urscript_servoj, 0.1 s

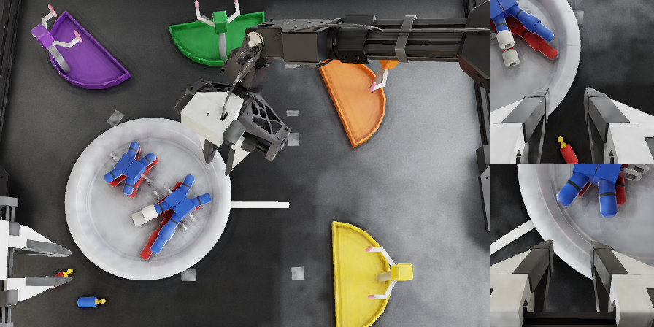R joints -21 32 -1 42 60 -100, 57 38 64, -52 30 -80, 53 85 -3, 27. L joints -51 -33 62 47 47 -85, -103 231 149, 6 -66 -75, -100 -9 1, 26. Camera -160 2 802, 28 0 -96, 0 -100 0
servoj([-0.3692, 0.5531, -0.0253, 0.7336, 1.0535, -1.7453]) # right
rq_move(147) # right
servoj([-0.8904, -0.5825, 1.0833, 0.8263, 0.8174, -1.4880]) # left
rq_move(154) # left

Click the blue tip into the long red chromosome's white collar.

servoj([-0.3429, 0.5779, -0.1221, 0.7030, 1.0876, -1.7227]) # right
rq_move(148) # right
rq_move(151) # left
